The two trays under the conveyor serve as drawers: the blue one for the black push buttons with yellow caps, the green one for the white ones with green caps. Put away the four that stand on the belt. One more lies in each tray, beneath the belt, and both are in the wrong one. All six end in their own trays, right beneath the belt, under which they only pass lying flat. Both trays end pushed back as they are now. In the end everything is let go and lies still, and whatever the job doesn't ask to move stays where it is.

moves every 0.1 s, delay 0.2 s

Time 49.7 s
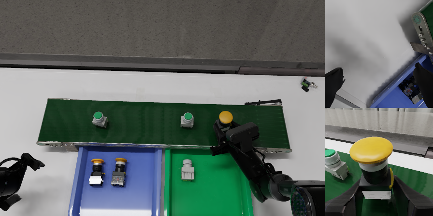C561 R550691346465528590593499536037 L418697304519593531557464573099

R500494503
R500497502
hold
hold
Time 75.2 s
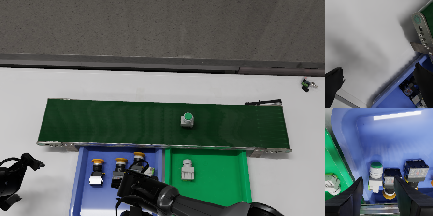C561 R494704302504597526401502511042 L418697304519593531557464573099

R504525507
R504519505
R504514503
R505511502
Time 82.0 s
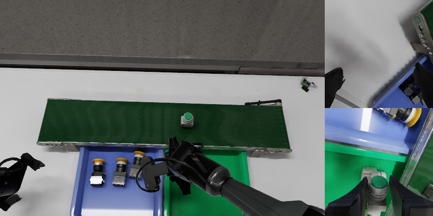C561 R518697313500597523482477596029 L418697304519593531557464573099

R533516502490549507490
R533518501490549506490
R531520500489549505490
R529523499488549504490
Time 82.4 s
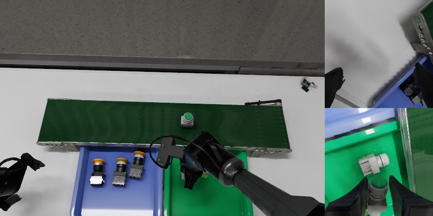C561 R529700315502599516534484593029 L418697304519593531557464573099

R523526497487547503490
R518527495487546503490
R511525495488544503490
R506522495489542502490
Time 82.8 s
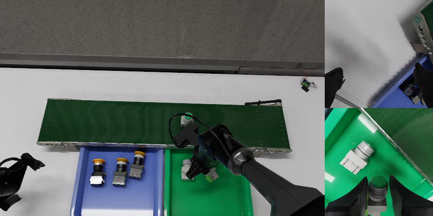C561 R538704317504600506576493565029 L418697304519593531557464573099

R502520495490538501490
R500518496491534501490
R500516495492529501490
R500514495492525501490
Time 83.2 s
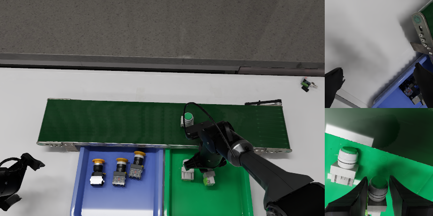C561 R540710316503600496596498527029 L418697304519593531557464573099

R500512495493520501490
R500511495493517500490
R500509495494512500490
R500508494495508500490
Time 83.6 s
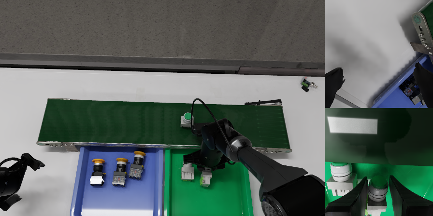C561 R540713316501600492600499504029 L418697304519593531557464573099

R500508494495505501490
R500509494495504501490
R500506494496503501524
R500503495497503501524
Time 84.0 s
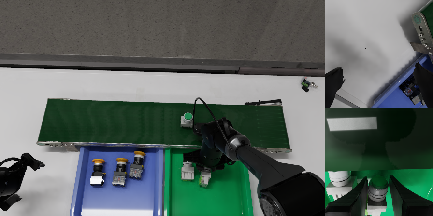C561 R540714316502599490600498498029 L418697304519593531557464573099

R498497497499503502520
R497491498501502503500
R492475503507502507500
R489463507513502510500
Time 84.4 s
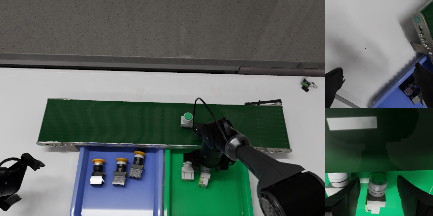C561 R540713316501600490600499498051 L418697304519593531557464573099

R483449512522502517500
R479442515529502523500
R476448520534504527500
R475456525536505529500
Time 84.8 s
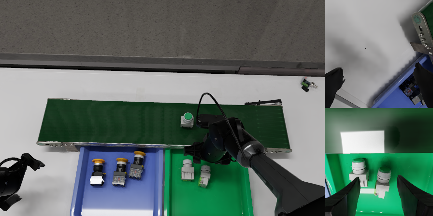C561 R537699320490599509600510498051 L418697304519593531557464573099

R475473529537508526500
R476483533537510522500
R479492534537513514515
R482495533537514507515
